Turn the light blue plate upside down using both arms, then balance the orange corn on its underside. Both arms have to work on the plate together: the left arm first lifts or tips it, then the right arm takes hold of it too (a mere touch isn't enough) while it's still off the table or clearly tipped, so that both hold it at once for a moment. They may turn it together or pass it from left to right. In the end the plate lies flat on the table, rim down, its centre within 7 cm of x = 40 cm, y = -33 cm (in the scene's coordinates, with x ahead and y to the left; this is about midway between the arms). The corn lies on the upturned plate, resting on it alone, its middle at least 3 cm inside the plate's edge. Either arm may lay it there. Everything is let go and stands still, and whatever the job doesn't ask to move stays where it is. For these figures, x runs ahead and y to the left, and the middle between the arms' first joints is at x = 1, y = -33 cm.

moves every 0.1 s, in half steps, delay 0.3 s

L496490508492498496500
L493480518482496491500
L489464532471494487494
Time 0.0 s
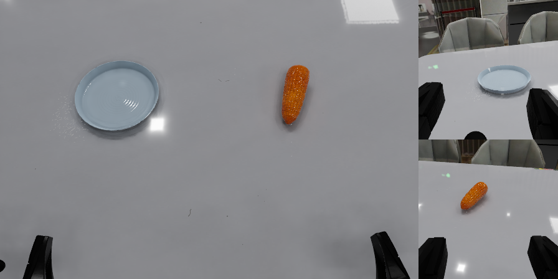C563 R579635280476508597597503524077 L433626275513491599599512488077

L486448541467492481494
L486448551463490478493
L487452559459490474495
L489460568459488474493
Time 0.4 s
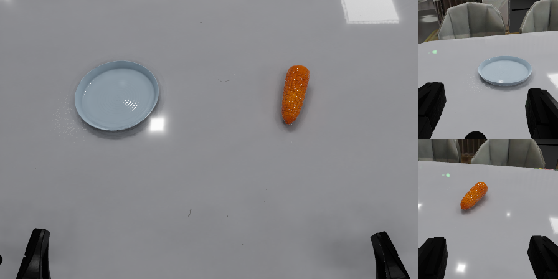C563 R579635280476508597597503524077 L432625278511503599599508489073

L491464572459488474495
L493472578459488474494
L494478580459486474500
L496486584461486474494
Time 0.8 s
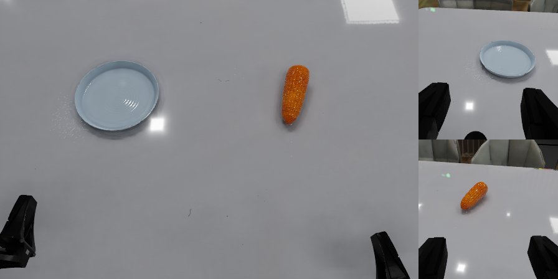C563 R579635280476508597597503524077 L430619287506526596600495495065

L498492584461486476500
L500500584463486476494
L500506582465486476500
L503512578467486479495
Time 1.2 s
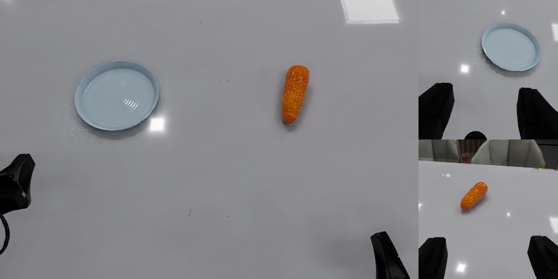C563 R579635280476508597597503524077 L428617299503550587598482506057

L503514576467486479500
L503520572467486479495
L505524568469486479500
L505528562471488481495
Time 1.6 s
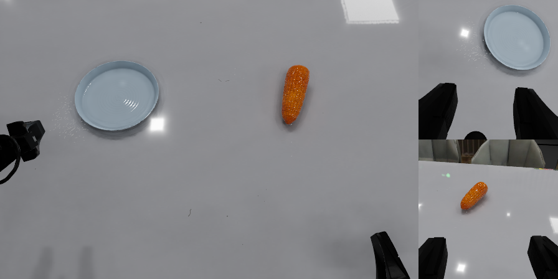C563 R579635280476508597597503524077 L428622313503569573595475519051

L507528558471488481500
L508530552471488481495
L508530546471486481500
L508532540473486483495
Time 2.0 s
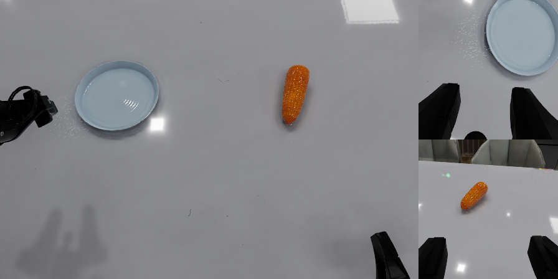C563 R579635280476508597597503524077 L428631326505582557590471532045

L510532536473488483500
L511532533473488483495
L511532529473488483500
L511526521475488483495
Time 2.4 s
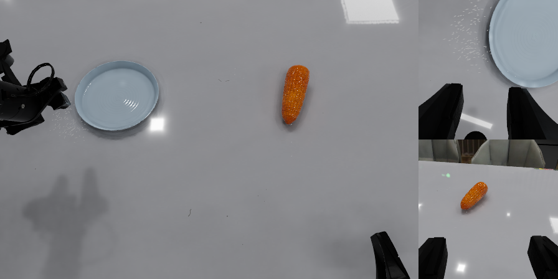C563 R579635280476508597597503524077 L429643336508591541585472544039

L513516513479490483500
L514500505483492485500
L514488501487494487500
L512476499488494489500
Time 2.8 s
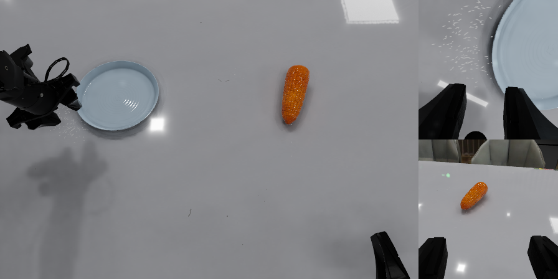C563 R579635280476508597597503524077 L429658342512596526580475554033

L512468497490496492500
L512462493492496492500
L512458491494498492500
L510454490496498492500
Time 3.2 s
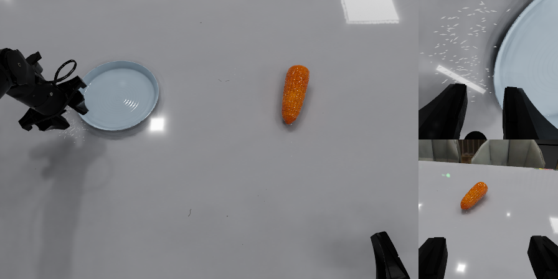C563 R579635280476508597597503524077 L429666345515597518577477560032

L510452490496498492500
L510452490496498492500
L512450491496498492500
L513446489498500492500
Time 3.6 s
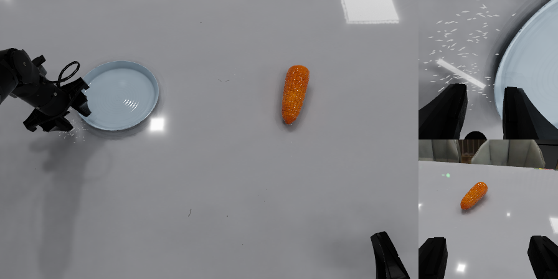C563 R579635280476508597597503524077 L429669346516598515576478562032

L513440487498500494500
L513436487500500494500
L513434489
L511434488
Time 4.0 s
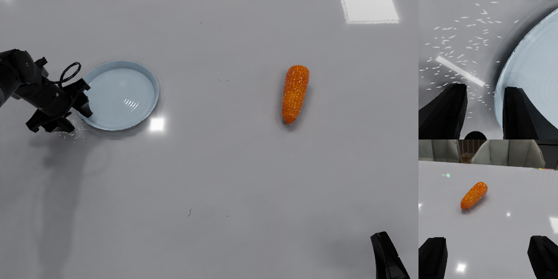C563 R579635280476508597597503524077 L429672346517598513575479563032

L511434486
L511438488
L506448494
L504466496
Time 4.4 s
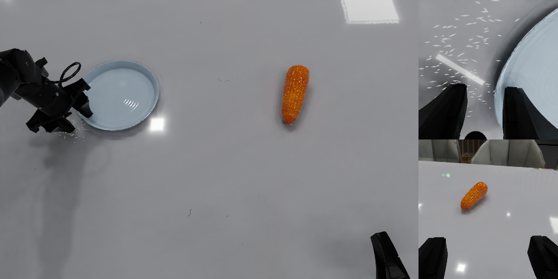C563 R579635280476508597597503524077 L430671346518598512574479564032

L502484498
L502496498
hold
hold
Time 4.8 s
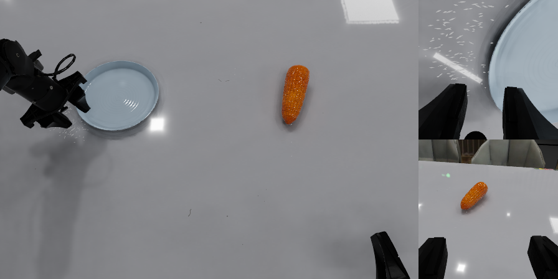C563 R579635280476508597597503524077 L431664345519597513574477563032

L498502506
L496504510
L495504512
L493510512498500500494
L491516512498500500494
L491518512
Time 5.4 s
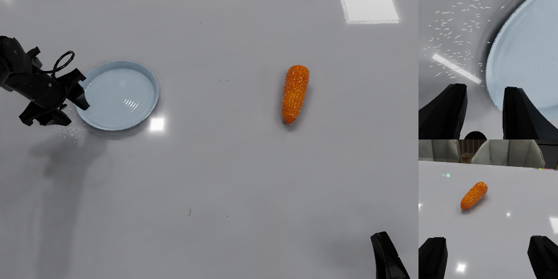C563 R579635280476508597597503524077 L431663346519597514574476563032

L491518512
L491518514
L494516510
L496520506496500500491
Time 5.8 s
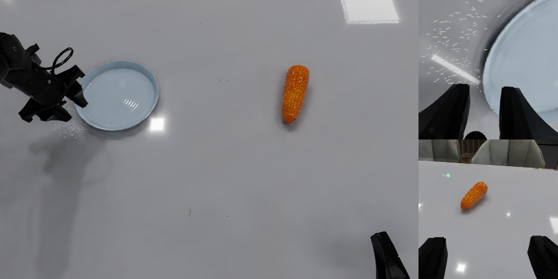C563 R579635280476508597597503524077 L430663348519597515574476563027

L498524504496500500491
L500524502
L500526502
L502526502
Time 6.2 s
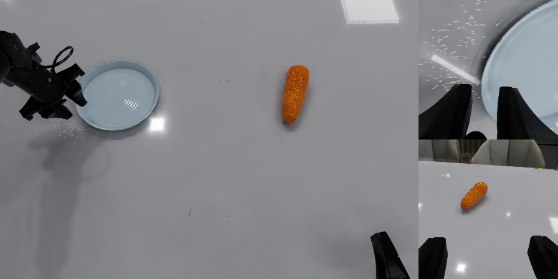C563 R579635280476508597597503524077 L429664350520597514574476563021

L502524502
L502524502
L504526504
L504524506
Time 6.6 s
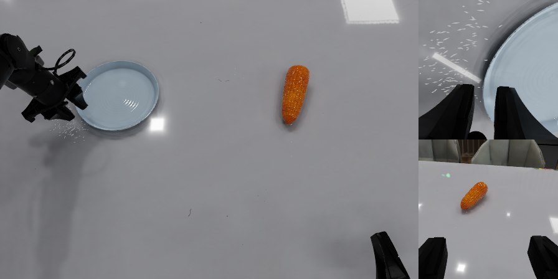C563 R579635280476508597597503524077 L429667349520597513574477564018

L506526506
L506528506
L506524506
L508526506
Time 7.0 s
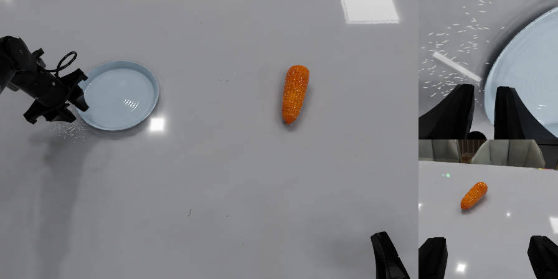C563 R579635280476508597597503524077 L429669349520597512573477564018

L508526504
L508524504
L508526504
L508528504
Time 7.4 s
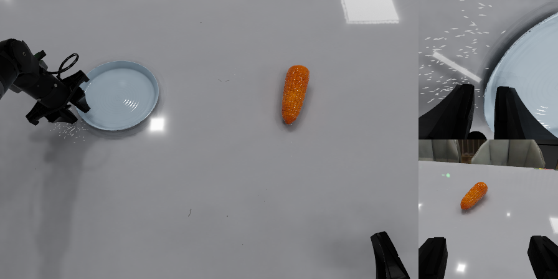C563 R579635280476508597597503524077 L430671350520597512573477564018

L508526502
L508526502
L508526502
L500500500
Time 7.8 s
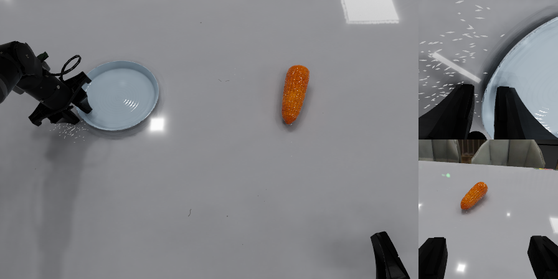C563 R579635280476508597597503524077 L430672350520597512573477564018

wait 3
L500504500500500500482
L500504500500500500482
L500502500500500500494
L498508498
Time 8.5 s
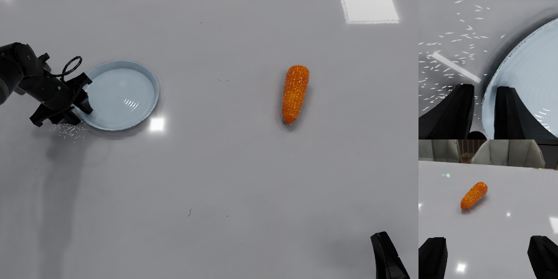C563 R579635280476508597597503524077 L430673350520597512573477564012

L498508498
L498508498
L498506498
L500506498
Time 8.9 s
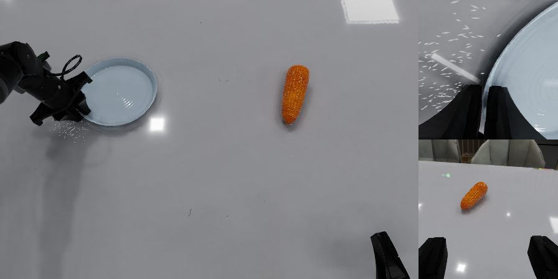C563 R579635280476508597597503524077 L430672351520597513573476563004

L500506498
L498506498
L500506498
L500506498
L500504498
L498504498
L500504498
L500504498
L500504498
L500504498
L500504498
L500504498
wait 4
R494492506498498504500 L506484496504504498497
R487482511498496508500 L514468495510510496497
R477470521495494514500 L526446491516518495497
R471454527497492518500 L538422494524528493497
R465450532497490520495 L554412498530538493497
R460452534497490520495 L568412507534544494498
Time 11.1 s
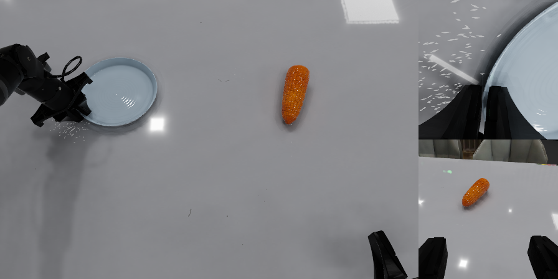C563 R578635281475511596597505525077 L431672350520597515573475563004

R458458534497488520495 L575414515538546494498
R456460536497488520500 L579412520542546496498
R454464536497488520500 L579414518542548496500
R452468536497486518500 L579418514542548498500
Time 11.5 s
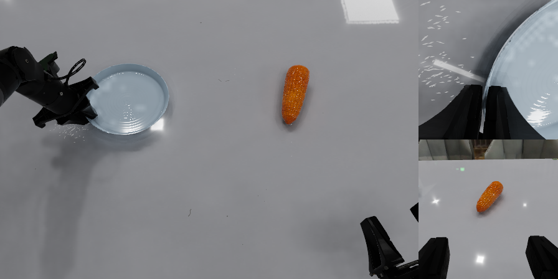C563 R573631285468514594594515530073 L438667346526595516583469547002

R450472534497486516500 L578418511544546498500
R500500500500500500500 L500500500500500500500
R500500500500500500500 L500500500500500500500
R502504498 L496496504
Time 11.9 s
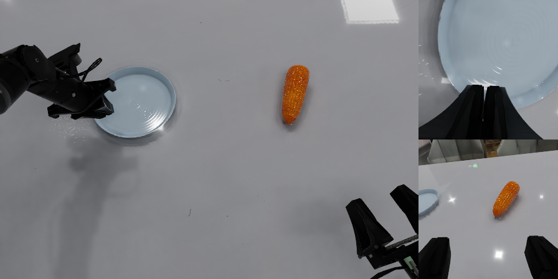C563 R566628291462516591591527533071 L449660345533592522591463520000

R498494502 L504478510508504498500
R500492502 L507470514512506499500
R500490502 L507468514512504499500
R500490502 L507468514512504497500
